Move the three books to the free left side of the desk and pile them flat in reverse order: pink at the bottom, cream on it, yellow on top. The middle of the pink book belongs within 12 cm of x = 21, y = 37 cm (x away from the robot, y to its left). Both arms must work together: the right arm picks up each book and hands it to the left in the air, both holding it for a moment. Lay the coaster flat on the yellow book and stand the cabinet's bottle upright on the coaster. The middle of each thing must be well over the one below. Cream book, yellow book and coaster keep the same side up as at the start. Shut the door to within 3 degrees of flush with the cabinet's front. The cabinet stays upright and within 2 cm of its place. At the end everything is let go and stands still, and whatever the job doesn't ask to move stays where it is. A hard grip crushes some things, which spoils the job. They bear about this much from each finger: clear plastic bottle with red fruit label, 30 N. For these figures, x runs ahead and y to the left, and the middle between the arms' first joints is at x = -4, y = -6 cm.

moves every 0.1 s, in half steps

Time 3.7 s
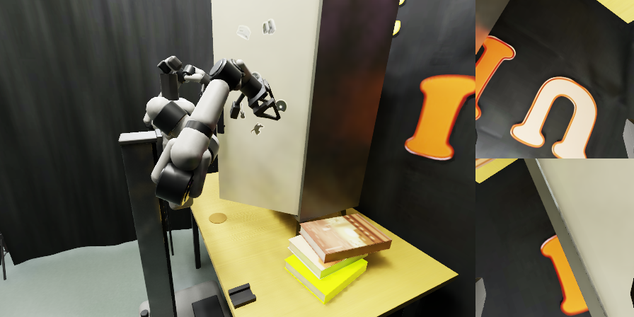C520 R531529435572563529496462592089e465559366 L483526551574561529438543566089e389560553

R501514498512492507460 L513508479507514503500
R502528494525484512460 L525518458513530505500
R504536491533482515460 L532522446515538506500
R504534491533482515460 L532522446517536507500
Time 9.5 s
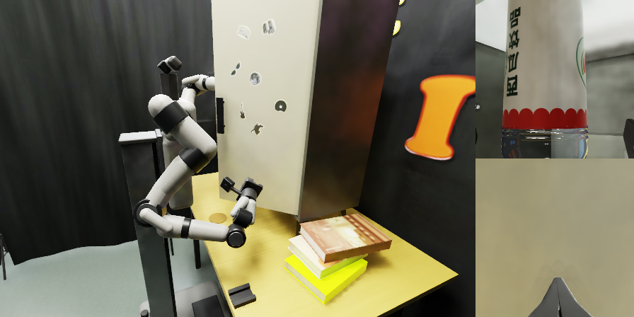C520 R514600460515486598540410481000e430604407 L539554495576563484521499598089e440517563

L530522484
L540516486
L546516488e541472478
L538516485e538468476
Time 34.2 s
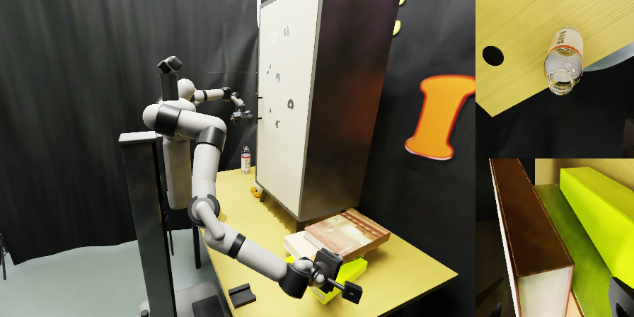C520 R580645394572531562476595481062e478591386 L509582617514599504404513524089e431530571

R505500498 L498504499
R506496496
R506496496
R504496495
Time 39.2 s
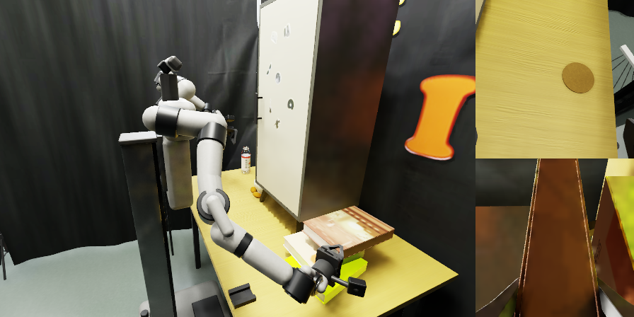C520 R582634397572499570500600501041e483586385 L486589553524558422413477456089e406509561

L501500496
hold
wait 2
R476494486500502500490 L495506491492494503500
R448490475 L489514485484488509500
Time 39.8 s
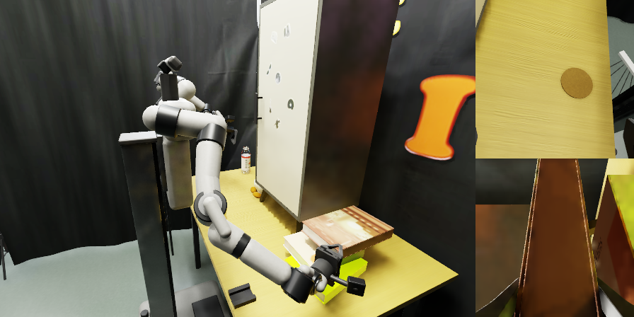C520 R580632396572499569501600501041e480587384 L486589552525555421414474455089e406509561

R428494465502504501490 L484520481480486511500
R421510466498504506490 L485518483481486510500
R419512470498502506490 L485516483481486510500
R426504470 L485518483483486510500
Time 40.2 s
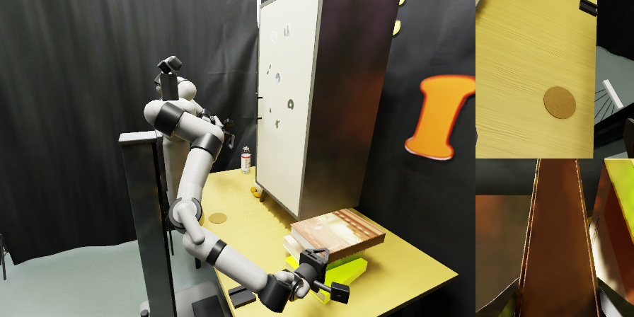C520 R567631389573501568500600499041e465590381 L483593548530546416421462452089e406511561

R428496471503502503490 L485518483483486510500
R428490469504504501490 L485516483481484510500
R428492469 L484518485481484510500
R426500470501504503490 L485518483483486510500
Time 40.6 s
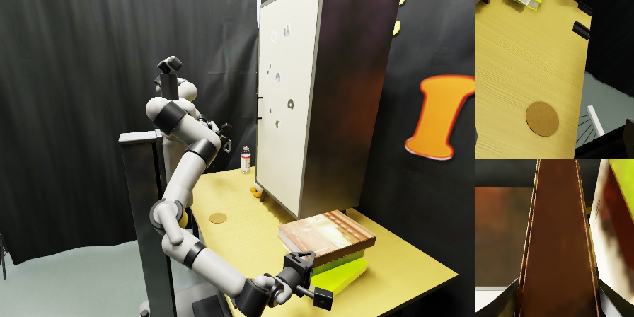C520 R554629383574501567500600499041e453591380 L480596544536536414430450450089e406512562

R423500471 L485518483483486510500
R426498470e445506513 L487516484481486510500
R424494474e451506515 L485518483481486510500
R423494482 L485518483481486510500
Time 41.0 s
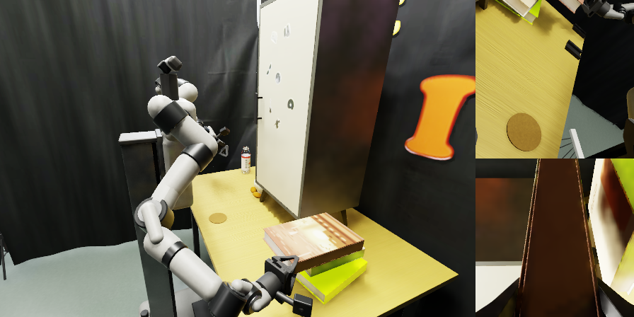C520 R541627377575500566500600499041e443591381 L478599541543527414438439450089e406514562

R420496485501498503490 L485518483483486510500
R418502499500490504490 L486518481481486510500
R418502512500484504490e455484499 L487518480480486511500
R422500523501480503490e462490504 L486518477481486510500
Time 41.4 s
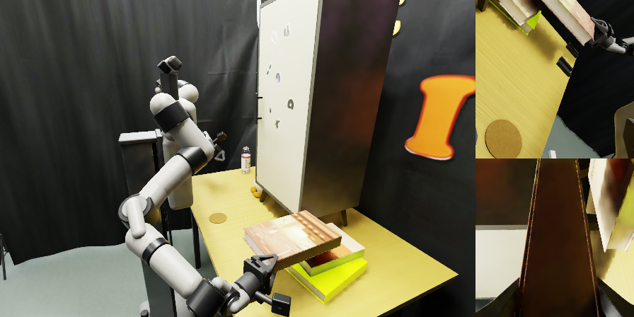C520 R526626378569502573500600498041e434588381 L475603538550520416449428453089e406516563

R436496537502478501490 L487518473479486509500
R441500550504474501490 L489520470478484511500
R452504545503478503490 L493516475482486508500
R460504546503480503490 L492516473482486508500
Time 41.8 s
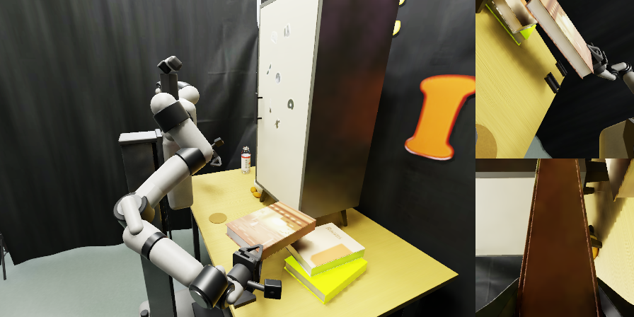C520 R517625388555501584500600498041e431588382 L472606533558512419459419459089e407519563

R461502555501478503490 L492518471481484510500
R464504557503478503490 L491518468483488510500
R468504558506480502490 L493516469484488509500
R468508563503480503490 L496516468483486506500
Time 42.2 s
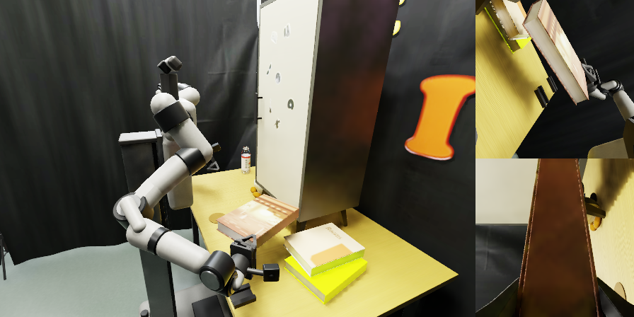C520 R513624399540502591502600497041e429589384 L471610527565506424468412465089e407522564

R469508572502476505490 L491520464482486508500
R473506573505478504490 L492520460483486510500
R477504573505480504490 L497518458484484509500
R479508573502482505490 L498518456482484508500
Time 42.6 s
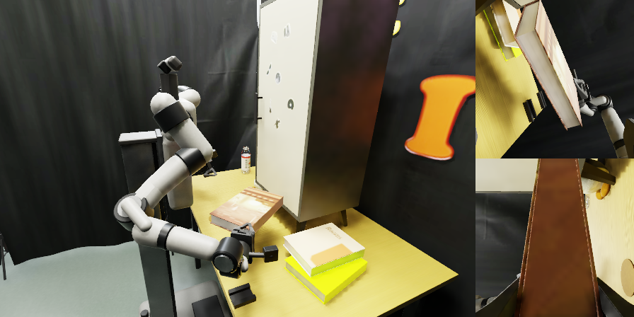C520 R510624412527501596502600499041e429590385 L470613521572503430477407472089e407526565

R482510572502482505490 L496520451481486510500
R484508573502482505490e505502498 L497520447483486510500
R485506574502482505490e510504497 L498520445484484509500
R485504574501482503490 L500520442484484509500
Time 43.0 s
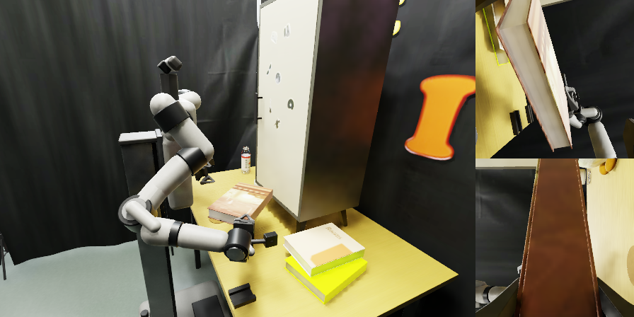C520 R508625428512502599501600498041e432592385 L469618510580500440487402483089e408535565

R487504575503482503490 L499522439483484510500
R487504570505484504490 L499518444484486509500
R488506547503490503490 L500512463489492506500
R488506536500492504490 L501510470491492505500
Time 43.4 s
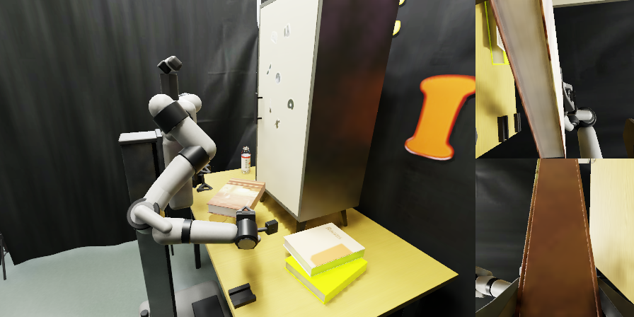C520 R508624439502502600502600498041e436595387 L468622501585499447494401492089e407543565

R485508537502492505490e505500498 L502510473494492504500e489532496
R484506541504492506490e507498494 L500508468492492503500e487534495
R487502533505494504490 L494508472494494504500
R490506524 L495506481497496503500
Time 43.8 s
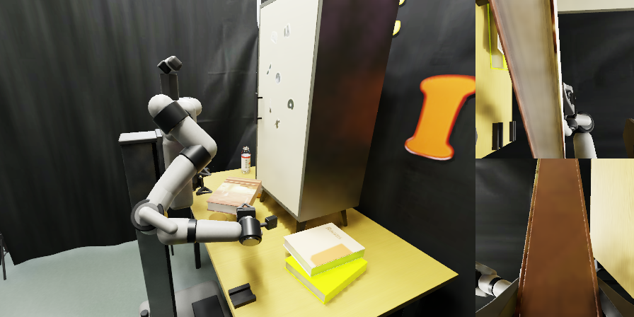C520 R507625445497503600501600498041e439595386 L469623496588499452497400496089e406549564

R489506522503496503490 L500504483496498500500
R487504523505496504490e502494490 L499506487497498501500
R487504523505496504490e504490484 L501506487497496503500
R486506518502498505490 L498506488
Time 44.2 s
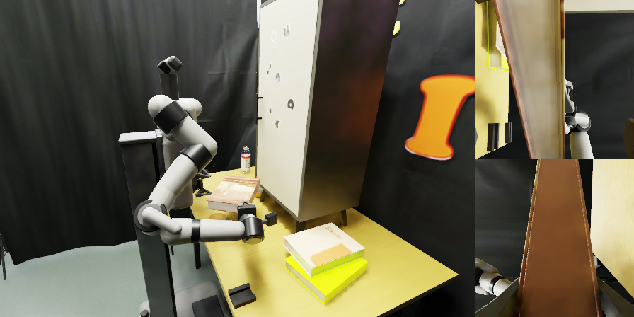C520 R507625449494502600502600498041e441594385 L469624493588499453498400499089e406551563

R487508516502498505490 L499504487497498501500
R488504514504498506490e500496494 L499504491
R487500510506500507490e499494493 L500502496
R490504504505502504490
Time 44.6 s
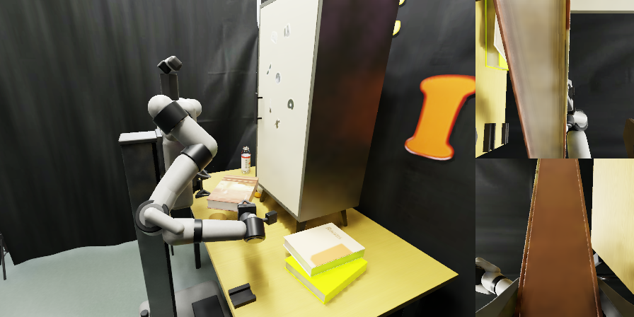C520 R507624450492502600502600498041e442594384 L469624492589499454498400500089e406553563

R488510504
R488508504502502505490
R485506505504500506490 L497504501
R490504504
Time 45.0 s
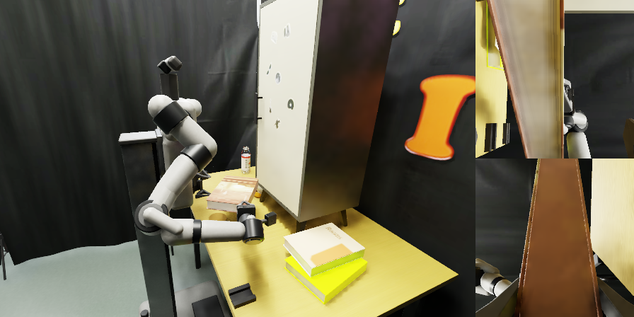C520 R506625450492502600500600498041e441594384 L469624492589499454499400500089e406553563

R495500502
hold
hold
hold
hold
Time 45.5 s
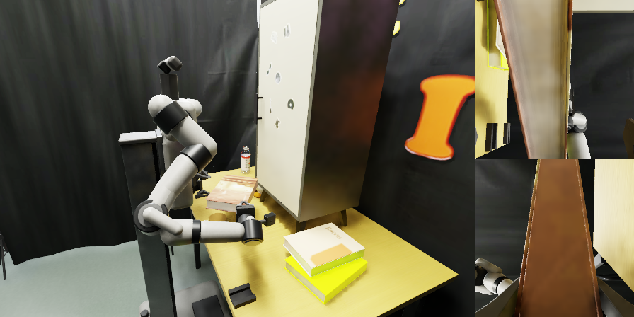C520 R506625451493501600500600499041e441594384 L469624492589499454499400500089e406553563

hold
hold
L528506490500492500483
L551510480500486500483
L542506480496488499491
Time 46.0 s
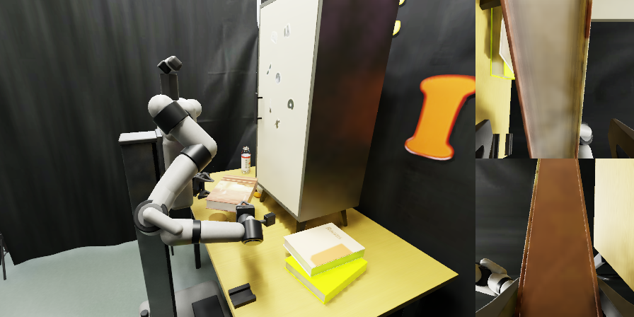C520 R506625451492501600500600499041e441594383 L474626489591499459499400500071e406558561

L538500487498494499500
L537500489
L540498490
L529496497
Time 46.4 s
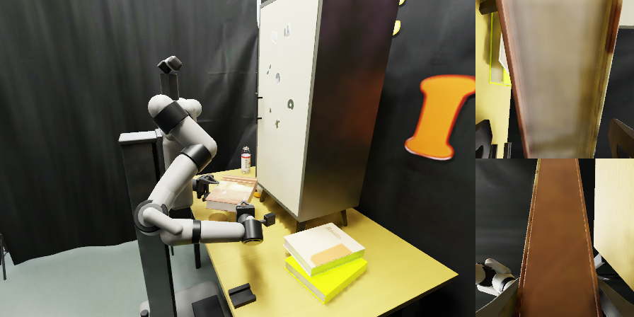C520 R506625451492501600500600499041e441594383 L479627487592500460500400500071e407563560

L523496496
L521498496
L526496495
L523494496
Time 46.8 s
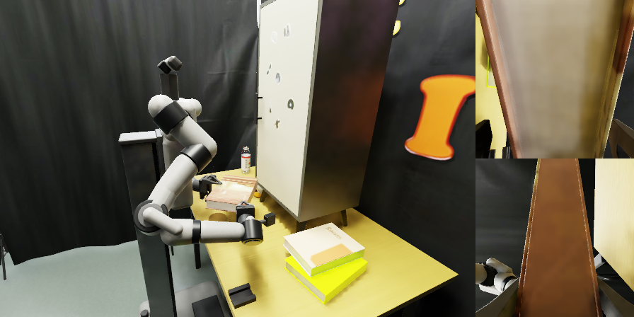C520 R506625451492501600500600499041e441594383 L482627485592500461500400500071e408565559

L520494497
L520496497
L522496498
L516496498
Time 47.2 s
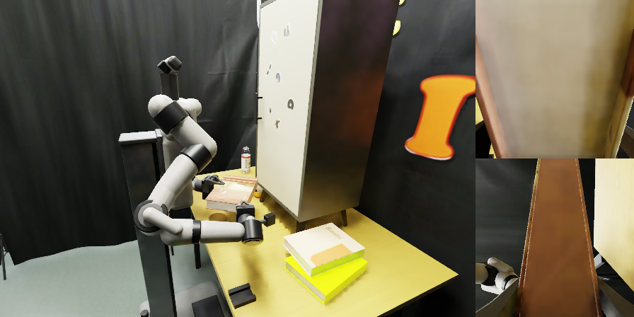C520 R506625451492500600500600499041e441594383 L485626484592500461500400500071e409566559

L509496499501500498460
L506498502501500498460
L506498502501500498460
L504498501501500498460
